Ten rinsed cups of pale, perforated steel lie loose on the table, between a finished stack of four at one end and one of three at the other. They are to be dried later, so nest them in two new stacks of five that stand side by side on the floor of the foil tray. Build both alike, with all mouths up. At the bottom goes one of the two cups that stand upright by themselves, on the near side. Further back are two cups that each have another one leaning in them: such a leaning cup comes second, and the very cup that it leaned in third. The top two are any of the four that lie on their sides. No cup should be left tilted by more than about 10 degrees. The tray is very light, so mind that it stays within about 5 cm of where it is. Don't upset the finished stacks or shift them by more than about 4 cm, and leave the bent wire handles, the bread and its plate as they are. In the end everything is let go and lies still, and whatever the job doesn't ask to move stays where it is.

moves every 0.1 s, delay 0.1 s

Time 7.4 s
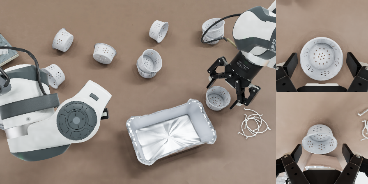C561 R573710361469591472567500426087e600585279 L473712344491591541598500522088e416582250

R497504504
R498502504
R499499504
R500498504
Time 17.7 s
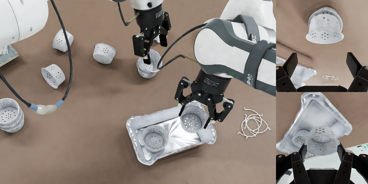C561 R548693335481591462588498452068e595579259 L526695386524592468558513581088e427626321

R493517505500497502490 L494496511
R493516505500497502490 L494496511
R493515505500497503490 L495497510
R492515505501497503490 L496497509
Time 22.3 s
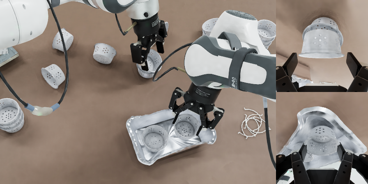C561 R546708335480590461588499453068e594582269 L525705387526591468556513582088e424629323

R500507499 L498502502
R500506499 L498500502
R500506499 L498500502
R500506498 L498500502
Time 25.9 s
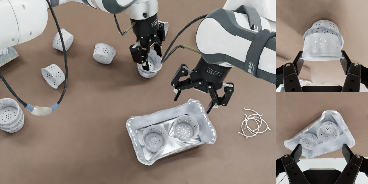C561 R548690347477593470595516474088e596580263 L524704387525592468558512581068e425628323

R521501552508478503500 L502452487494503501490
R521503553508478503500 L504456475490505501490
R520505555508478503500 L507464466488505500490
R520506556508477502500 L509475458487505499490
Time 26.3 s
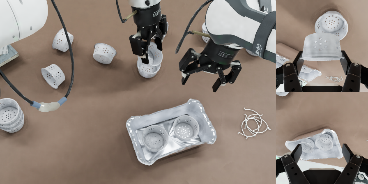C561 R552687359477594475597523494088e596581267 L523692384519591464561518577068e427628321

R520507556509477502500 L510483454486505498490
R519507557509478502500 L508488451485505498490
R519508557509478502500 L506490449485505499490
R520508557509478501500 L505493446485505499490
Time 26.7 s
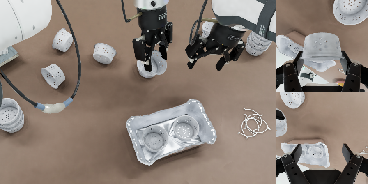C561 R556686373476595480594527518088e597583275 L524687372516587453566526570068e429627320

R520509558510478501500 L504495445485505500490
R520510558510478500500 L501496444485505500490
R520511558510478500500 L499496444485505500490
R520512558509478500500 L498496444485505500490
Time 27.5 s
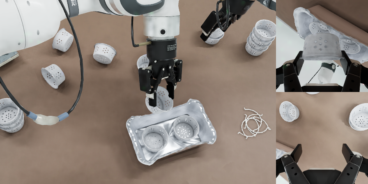C561 R566684403477597493573522565088e599592292 L527688341507570429574544551068e428625320

R519516557509478498500 L495509449486505499490
R515516544506484498500 L495506463490503499490
R514517540506486498500 L495510474493501498490
R513517536505487498500 L497513483496500498490
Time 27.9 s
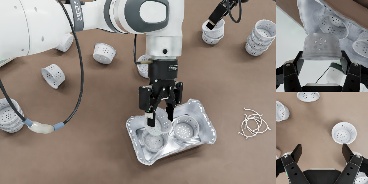C561 R569685414477597497560516578088e600597299 L526692330501564423575550543068e428624320

R513517534505487498500 L499515487497499497490
R511516529504490498500 L500513489497498497490
R510520524503493498500 L501508492498498497490
R509522520501496498500 L501503494498498497490
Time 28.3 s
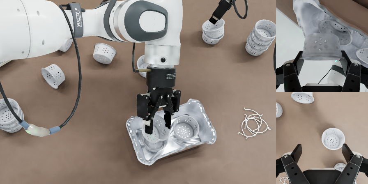C561 R571686422477597500551512585088e600601304 L525697327501563422576551542068e427624320

R508523517501497497500 L502500496498498497490
R508523516500497497500 L502498496498498497490
R508522515500498498500 L502498496498498497490
R508522515500498498500 L502498496498498497490
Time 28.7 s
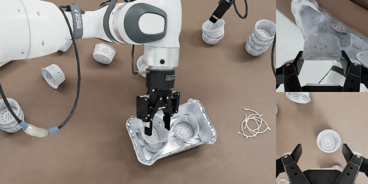C561 R571688425477597501549511587088e601604306 L525697327501563422576550542068e426624320

R508522514500498498500 L502497496498499497490
R508520512500498498500 L501497496
R508518510 L500497497
R508516509 L500497498
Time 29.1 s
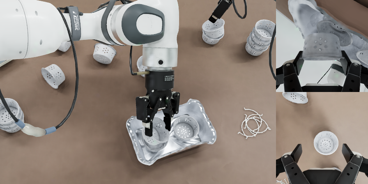C561 R572690427477597501548511587088e601606308 L526697326503561421576549542068e425624320

R508515508 L500498499
R508514507
R506513506
R503510505
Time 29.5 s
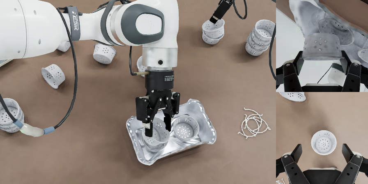C561 R573692428478598501547510588088e601607309 L526697326504561421576549542068e425624320

R501505503
hold
R499498499
R499497498
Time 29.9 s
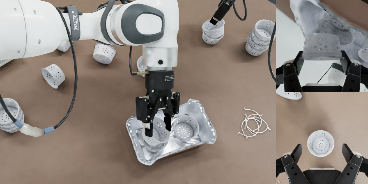C561 R574695429478598500547510588088e602609311 L526696326504561421577549542068e425623320

R500498497
R500499497
R501499497
R501499497
R501499497
R501499497
R501499497
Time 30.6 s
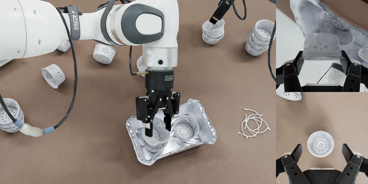C561 R574694429478598501547510588088e602609311 L526696326504561421577549542068e425623320

R501499497
R501499497
R501500496
R501500496
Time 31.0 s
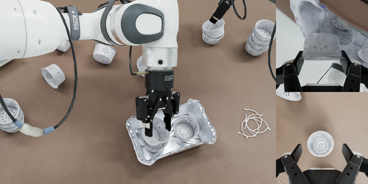C561 R574694430478598501547510588088e602609311 L525697326504561421576549542068e425624320

R501501496
R501501497
hold
hold
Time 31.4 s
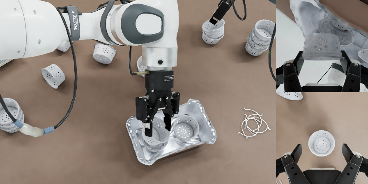C561 R574694429479598500547510588088e602608310 L525697326504561421576549542068e425624320

hold
hold
hold
hold
hold
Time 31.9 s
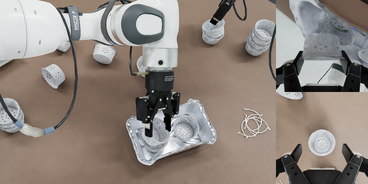C561 R574694428479598500547510588088e602608310 L526697326503561421576549542068e425624320

hold
R500504503495502505500 L500506501501499500490
R501509506490504510500 L500512501
R499512507490504510500 L502513501
R496514512494503509500 L504513500
R492516513497502508500 L508511501
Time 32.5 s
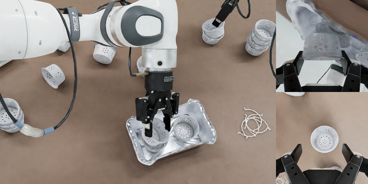C561 R577696427476597493549518585088e603611312 L526699327504562422576549543068e426624320

R488515510499501507500 L510509501
R487512508500501507500 L513508503
R487510508500501506500 L514507506
R487510508501501506500 L511506506501504494490
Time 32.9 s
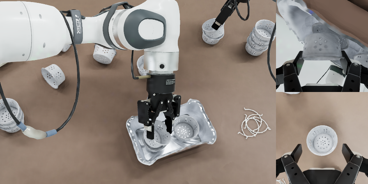C561 R576700427475596492549520585088e604613314 L528701326504562422576549543068e427625320

R487511508501501506500 L506506504501509489490
R487512507501501506500 L501507503502513484490
R487513506501501506500 L499507503502515482490
R487512506501500506500 L498507502502516480490
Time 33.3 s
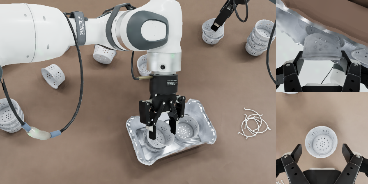C561 R576702427475596492550520584088e604614315 L529702326504562422586538534068e428627321

R487511506501500506500 L498507502502516480490
R488508506501500506500 L497507502502516479490
R488506506501500506500 L496508501502516479490
R488504506501500506500 L496508501502516479490
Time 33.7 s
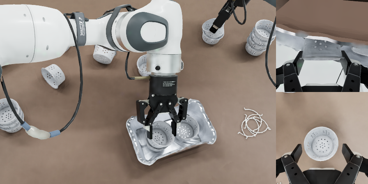C561 R576704427475596491550520584088e604614315 L528703326503562422597518519068e427628322

R488504507501500506500 L496508500502516480490
R489504507501500506500 L494507500502511486490
R491504506501500505500 L492506500501506491490
R495503505501499503500 L490505500501503496490
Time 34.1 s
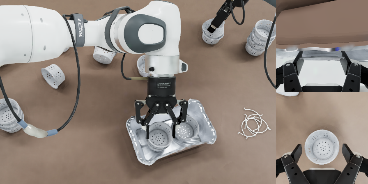C561 R574704427472596492550521584088e604615315 L528705326503562422600503507068e426629323

R498501504 L490503501501501498490e489497503
R500498503 L492502501
R501497503 L495501500
R501497502 L496501500
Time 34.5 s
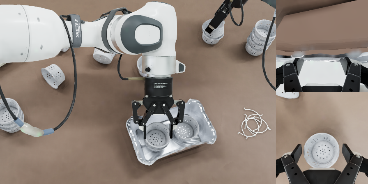C561 R573705428471595493549522585088e604615316 L526705326504561421600501506068e424629324

L496500500
L496500500
L496500500
L496500500
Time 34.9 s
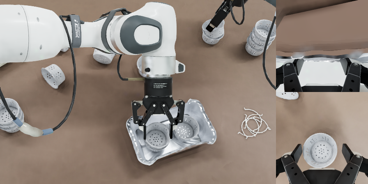C561 R573705429470595493549521585088e604616316 L526706326504561421600501506068e424629324

L496500500
L498500500
L499500501
hold
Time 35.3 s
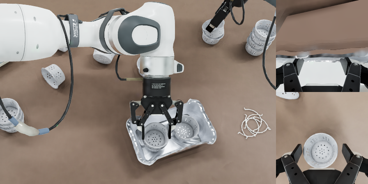C561 R573705428470595493549522585088e604616316 L525706326504562422600500505068e422629324

hold
hold
hold
R500501500500500500460 L501500500500500500514
R500501500500500500460 L501500500500500500512
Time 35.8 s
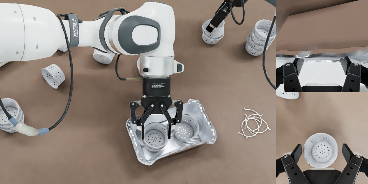C561 R573705428470595493549522585087e604616316 L525706326504563422600500505068e422628324

R500501500500500500460 L501496500500500500512
R500500500500500500460 L501493500500500500508
R500486500500500500460 L501480503501499500500
R500471500500500500460 L500467505501497501500
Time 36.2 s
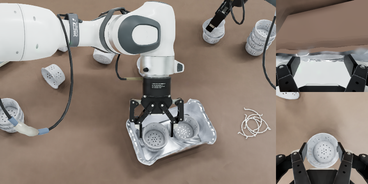C561 R573705428470595493548522585067e604616316 L525705326504563422600500505081e422628324

R499460493502504497460 L498464518503493502508
R497454486504508494490 L495465530504489504508
R494459471505512491490 L493472539504486504507
R492467457505514488490 L494478544503485503500
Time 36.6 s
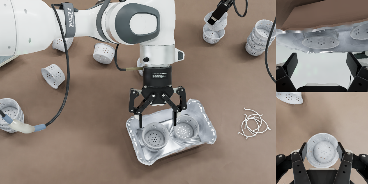C561 R571694429471596496552519583067e603611312 L525696333508568428599501513088e420623322

R494478446507515486490 L495485546502484503500
R499485440507516484490 L497490547502483502500
R502490437508516484490 L499493548502482502500
R505492436509516485490 L500494548502482502500
